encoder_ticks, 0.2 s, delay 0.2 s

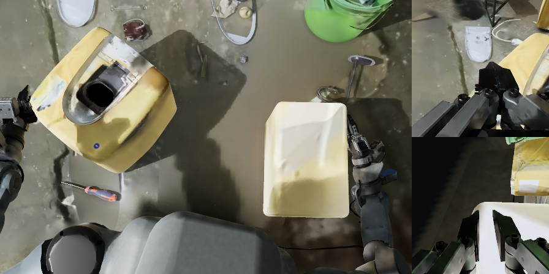R joints -48 53 -13 33 112 -30 -82, 509 -342 267, 79 53 31, 25 17 -95, 16. L joints 149 -45 -85 -122 -72 -2 -7, 337 568 433, 88 24 -42, 26 -97 0, 0. Camera 104 17 1443, 20 5 -98, 23 -97 0
1503,2653,1903,2422,3320,1702,1111,16,3745,1541,1081,665,1226,2021,1963,0

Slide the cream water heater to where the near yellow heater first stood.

1503,2646,1887,2466,3305,1691,1148,16,3745,1541,1081,665,1226,2021,1963,0
